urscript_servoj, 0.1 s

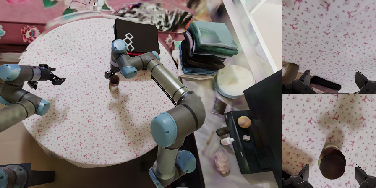R joints 111 -64 84 -111 -91 -10, 565 -99 129, 1 0 -100, -53 84 -1, 87. L joints 61 -80 124 -174 -103 16, 554 235 153, 43 -49 -76, 76 65 1, 87. Camera -8 2 1128, 39 -24 -89, -10 -97 21
servoj([1.9460, -1.1086, 1.4661, -1.9435, -1.5835, -0.1794]) # right
rq_move(1) # right
servoj([1.0615, -1.3914, 2.1699, -3.0328, -1.7969, 0.2861]) # left
rq_move(2) # left

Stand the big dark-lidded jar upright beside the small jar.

servoj([1.9469, -1.0958, 1.4870, -1.9745, -1.5832, -0.1787]) # right
rq_move(0) # left
